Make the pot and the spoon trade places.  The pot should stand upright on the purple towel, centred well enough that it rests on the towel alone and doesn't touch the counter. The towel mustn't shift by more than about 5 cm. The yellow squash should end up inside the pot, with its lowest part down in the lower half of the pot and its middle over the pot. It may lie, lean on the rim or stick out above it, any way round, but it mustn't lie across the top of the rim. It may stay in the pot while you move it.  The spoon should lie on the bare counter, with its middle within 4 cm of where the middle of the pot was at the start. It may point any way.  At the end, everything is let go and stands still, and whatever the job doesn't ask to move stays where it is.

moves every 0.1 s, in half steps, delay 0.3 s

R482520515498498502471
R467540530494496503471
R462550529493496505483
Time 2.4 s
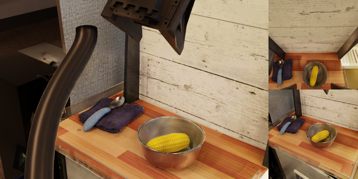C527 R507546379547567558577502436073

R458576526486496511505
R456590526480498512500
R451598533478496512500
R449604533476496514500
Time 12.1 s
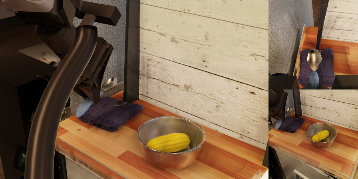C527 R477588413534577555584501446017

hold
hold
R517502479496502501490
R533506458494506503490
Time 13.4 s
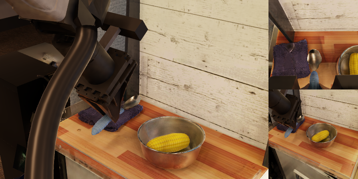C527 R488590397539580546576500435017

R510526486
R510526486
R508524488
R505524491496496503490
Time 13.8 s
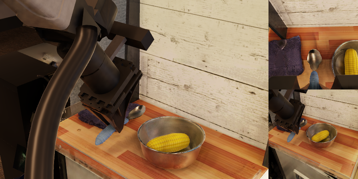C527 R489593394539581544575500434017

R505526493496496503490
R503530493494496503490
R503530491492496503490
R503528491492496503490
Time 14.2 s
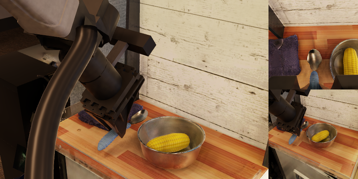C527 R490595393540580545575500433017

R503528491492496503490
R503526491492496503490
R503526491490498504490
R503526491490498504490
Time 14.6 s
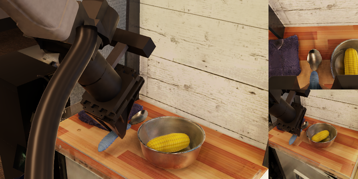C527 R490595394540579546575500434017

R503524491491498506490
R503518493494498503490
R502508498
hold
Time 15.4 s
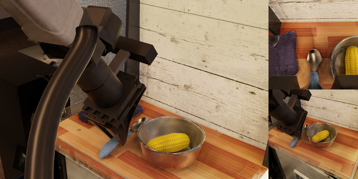C527 R491598392539581544575499434017

R500500500500500500514
R500500500500500500510
R500500500500500500510
hold
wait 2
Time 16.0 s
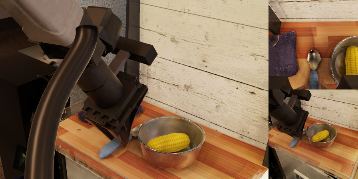C527 R491599392539581543575499434028

hold
R504470513508500499500
R511440527515500495500
R511420527515500493500
R513400530519500493500
R525386518519500493500
R533384502518502497500
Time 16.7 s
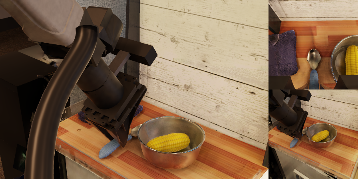C527 R490598392538582543576499434026

R548400482517504503500
R556412474519506507500
R551428475518504509500
R548444471517502513500
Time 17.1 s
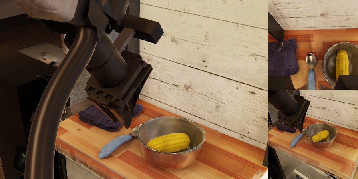C527 R494587391539581545574502433026

R549454467515502518500
R547460468515504516500
R546464472515502514500
R541470477512500512500
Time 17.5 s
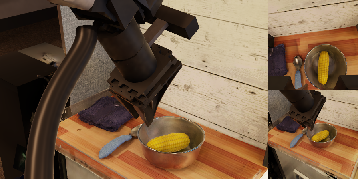C527 R503582382535583544568510428026

R539476477510500510500
R534480484508498509500
R527482489505496507500
R525480494505496503500
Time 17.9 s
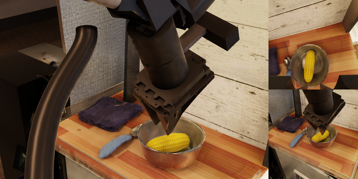C527 R510580374529584545562519424026

R524480496
R522480496
R522480496504498497500
R520482497
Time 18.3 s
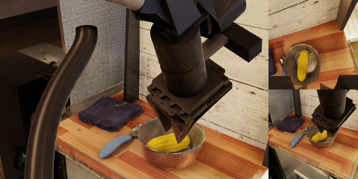C527 R513580370525586546560523424026

R522482496502498498500
R520482497
R516482501
R513480506
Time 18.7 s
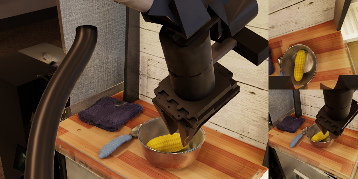C527 R515580368523586546560524424026

R512480508
R511480506
R511480506
R509484507
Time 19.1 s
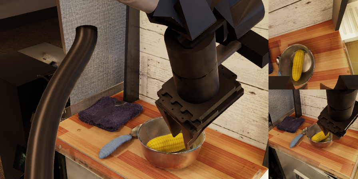C527 R516581367523586546560524424026

R507490503
R502496500
hold
hold
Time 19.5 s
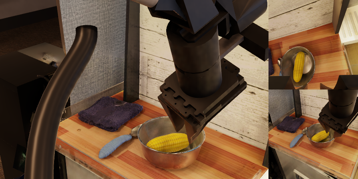C527 R518578368524585547561524425026

R508524513
R512544524
R513554526
R499558518497502507500
R491556516495502507500
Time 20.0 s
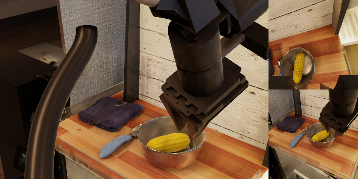C527 R519579369525584548562524425026

R488554514495504507500
R483552509495504507500
R482548503493504507500
R482544501493504507500
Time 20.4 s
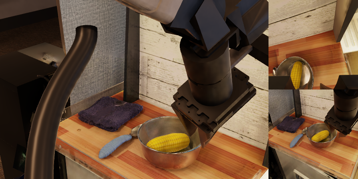C527 R524584373526583549563524426026

R484544501493504507500
R484542501495504507500
R482542501495504507500
R482540499495504507500
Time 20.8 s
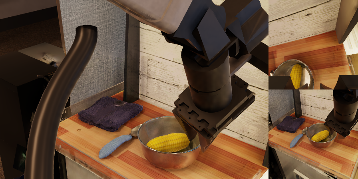C527 R524588375526583549562524426026

R479536497493504507500
R479532496493504507500
R479528496495502507500
R479526494495502507500
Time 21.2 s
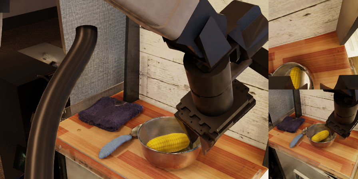C527 R525590376526583549562524426026

R479526494495502505500
R479526494495502505500
R483522495495502505500
R491512497
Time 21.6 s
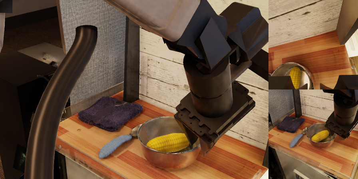C527 R525591376526584548562524425026

R498504498
hold
hold
hold
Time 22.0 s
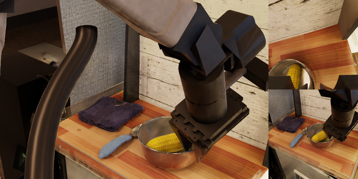C527 R523594376524585547561524424026

hold
hold
R498500500500500500474
R498500500500500500474
R500500500500500500487
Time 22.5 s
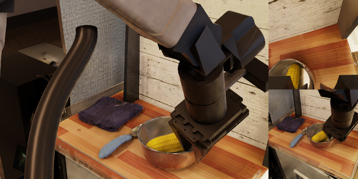C527 R523594375524585546561524424026

hold
hold
hold
R511470506505500493498
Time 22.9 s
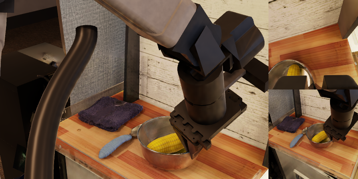C527 R522594376524585546561524424002

R521438515510500488498
R520424513508500488498
R521408515508500488498
R523414516510500488498
R521428517509500490498
R517444513507500493498
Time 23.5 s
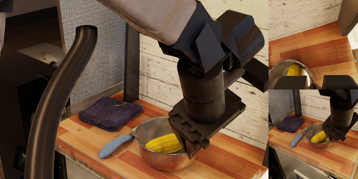C527 R521593375522587544560524424002

R517452513509500492498
R519454515509500490498
R519454515509500490498
R519454515509500490498
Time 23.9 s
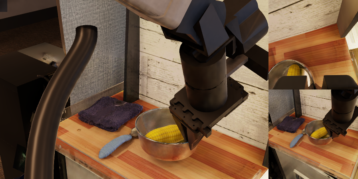C527 R521589375522587544560524423002

R521454517510500488498
R517460513509500490498
R510472509507500493498
R505482505505500495498
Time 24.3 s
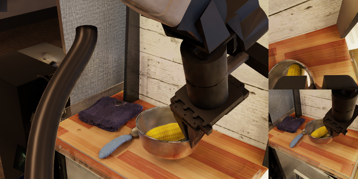C527 R522587375522587544560524424002

R500494502
hold
hold
hold
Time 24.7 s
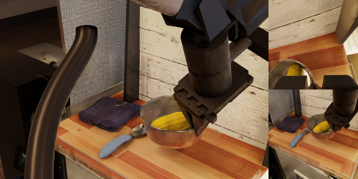C527 R524583376526585547561523424002

hold
hold
hold
R478504514
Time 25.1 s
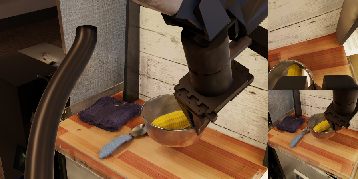C527 R524583377526584547561524424002

R459504531
R437508545496500503498
R423516546495502507498
R431522536493506507498
R435522534491508506498
R435520536490508504498
